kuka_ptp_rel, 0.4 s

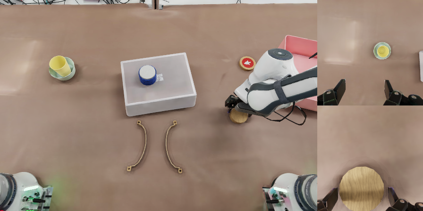R joints -11 12 31 -154 -2 155 -145, 325 -368 16, -21 4 -98, 20 98 -1, 84. L joints 1 -5 0 -93 -1 89 -1, 527 543 499, 2 1 -100, 3 -100 -1, 67. Camera 19 -15 867, 37 1 -93, 0 -100 0

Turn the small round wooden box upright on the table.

R: PTP_REL {A1 -1.05, A2 0.11, A3 1.01, A4 0.02, A5 -0.51, A6 -0.08, A7 0.43}
R: GRIP(84.5)
L: GRIP(67.4)
